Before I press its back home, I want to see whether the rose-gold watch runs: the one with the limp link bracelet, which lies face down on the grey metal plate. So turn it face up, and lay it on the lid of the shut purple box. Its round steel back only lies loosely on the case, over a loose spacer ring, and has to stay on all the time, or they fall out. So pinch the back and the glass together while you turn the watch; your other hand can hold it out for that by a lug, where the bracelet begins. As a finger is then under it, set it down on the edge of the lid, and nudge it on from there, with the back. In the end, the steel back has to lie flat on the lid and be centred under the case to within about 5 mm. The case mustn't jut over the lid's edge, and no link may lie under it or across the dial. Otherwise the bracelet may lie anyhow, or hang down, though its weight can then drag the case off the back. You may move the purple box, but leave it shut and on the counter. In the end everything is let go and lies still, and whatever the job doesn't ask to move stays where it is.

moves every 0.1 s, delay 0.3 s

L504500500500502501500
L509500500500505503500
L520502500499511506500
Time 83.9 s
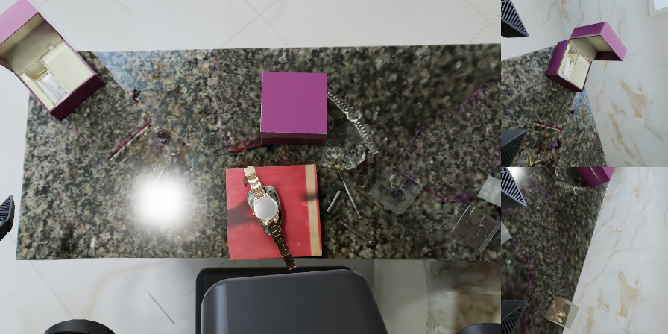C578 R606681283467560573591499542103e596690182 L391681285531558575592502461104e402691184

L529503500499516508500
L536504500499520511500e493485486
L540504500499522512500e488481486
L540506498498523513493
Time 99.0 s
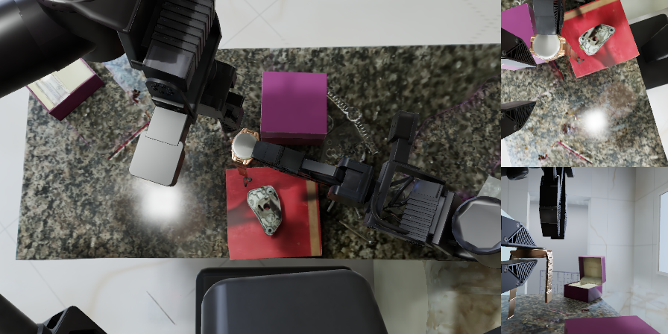C578 R491678293406500534501600505015e620629254 L473671302499600500404499528043e404601270

R511502502544498486490 L470496501501488499500
R514503502547499486490e503506496 L480497501500492500500
R516503503548498486490e506508492 L487498501500495500500e495495490
R518504505550499487490 L494498500e499492493
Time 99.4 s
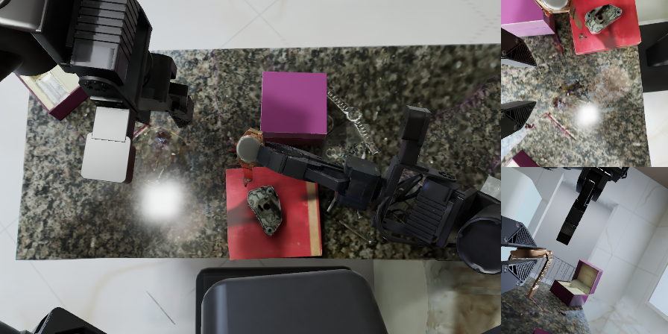C578 R494676292405500530518579558015e620628253 L456670303500600500400500508043e392603261

R518502507550499488490 L497497501
R516502506550499488490 L500498501
R515500507551500489490e512510480
R514497507551501490490e513511477
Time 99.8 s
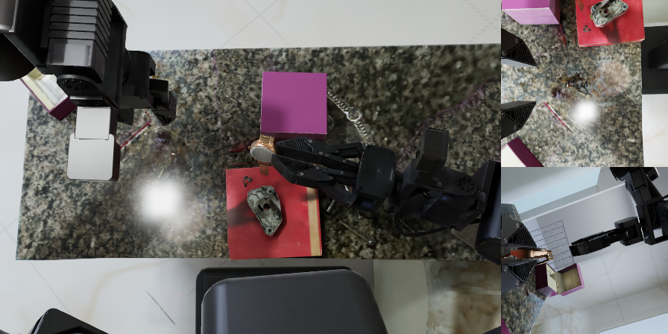C578 R499677291403500526525523594015e621630251 L453669303500600499400500503043e389603257

R514497509551502490490
R512496507551501490490 Le502493497
R511494508551501490490 Le503492497
R510493506551502490490
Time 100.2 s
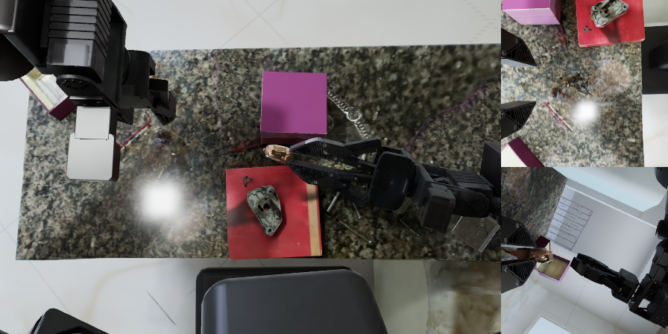C578 R504678290403501523520447582015e625633244 L453669303500600500400500503043e389602257

R509491505551502491490
R508491504551502491490
R506491503551502490490
R505491502551503490490
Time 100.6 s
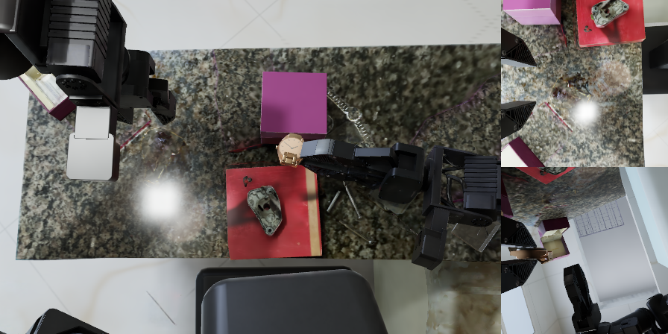C578 R508678292403502524504402521015e628635234 L453669304500600500400500504043e390601257

R505492501550503490490
R504494500549503489490
R503496499549503489490
R502496499547503488490 Le502494498
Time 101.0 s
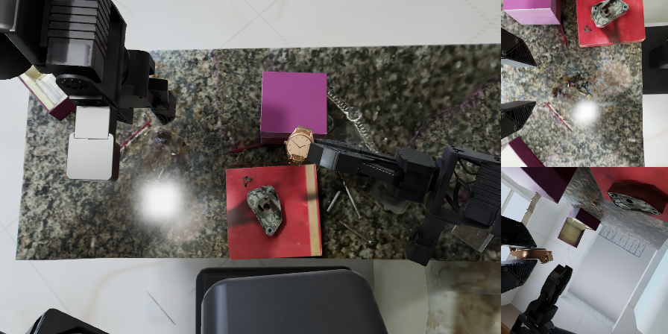C578 R512676293404501528481423439015e630640221 L453669304500600500400500503043e390601257

R501498498545503488490 Le502494498
R501498499538502490490
R501502499530502491490
R501500501521501494490
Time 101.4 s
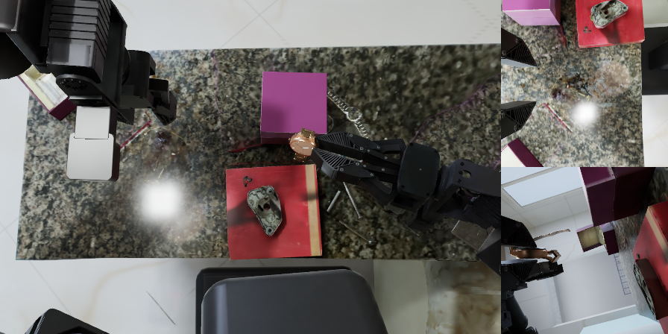C578 R512675293405501532469481407015e631643216 L453669303500600500400500504043e390600257

R501499501512501497490
R501500501505501498490
hold
R500498500
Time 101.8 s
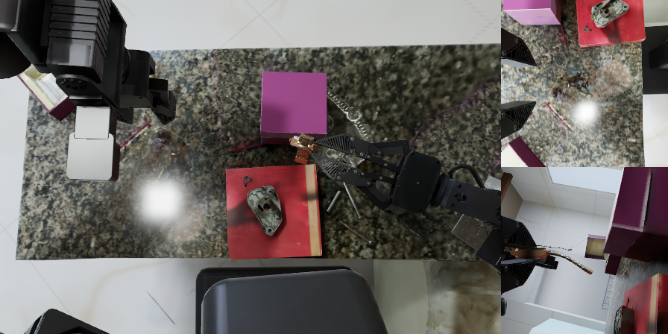C578 R513675293406500534467523408015e631643217 L453669304500600500400500503043e391599256

R499497499
R500498500
Re500497503
hold
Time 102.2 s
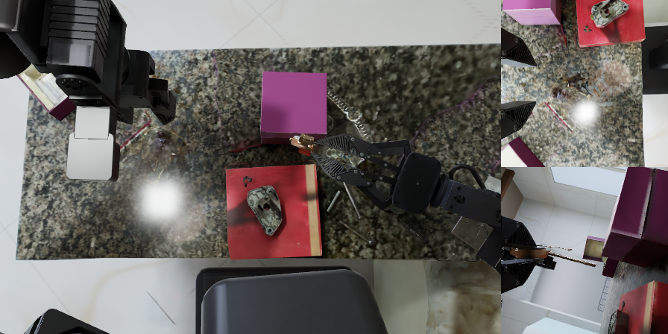C578 R513675293406501535467526409015e631643217 L453669304500600500400500503043e391599256

R500502499
hold
hold
hold
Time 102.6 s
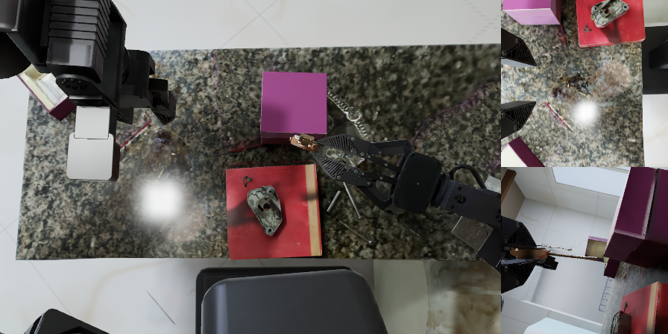C578 R513674293406500535467526409015e631642217 L453669304500600500400500503043e391599256

hold
hold
hold
hold
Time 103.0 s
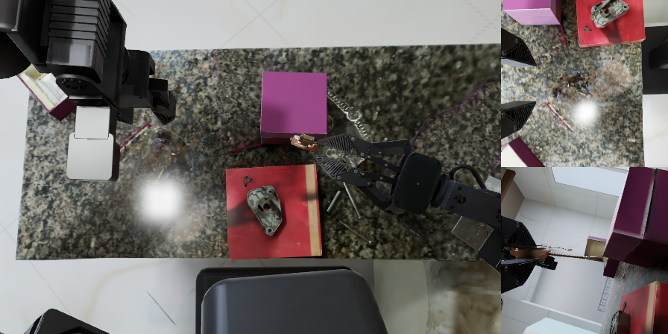C578 R513675293406500535467526409015e631642217 L453669304500600500400500503043e391599256

hold
hold
hold
hold
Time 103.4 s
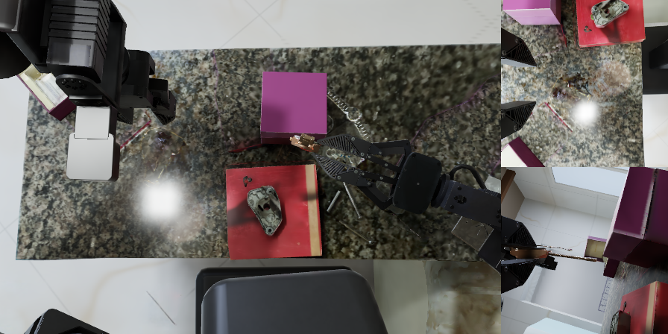C578 R513674293406500535467526409015e631642217 L453669304500600500400500503043e391599256

hold
hold
hold
hold
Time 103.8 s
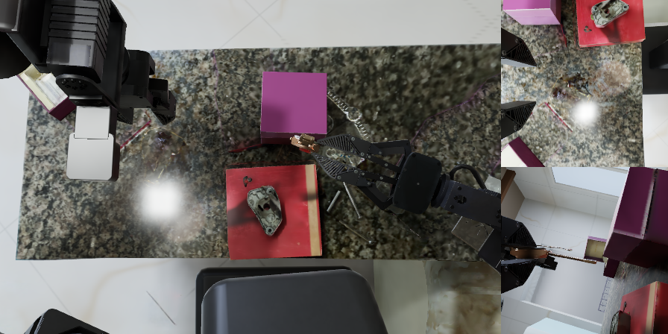C578 R513674293406500535467526409015e631642217 L453669304500600500400500503043e391599256

hold
hold
hold
hold
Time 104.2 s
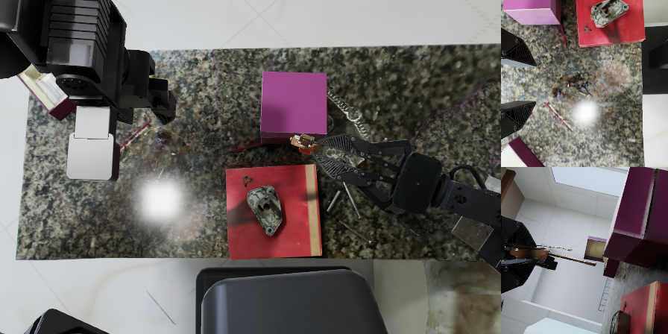C578 R513674293406500535467526409015e631642217 L453669304500600500400500503043e391599256

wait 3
R501501499496500502490
R502501499491500503490
R505504498480500506490
R508504497472500509490
R511507497466502512490
R513509498461505514490
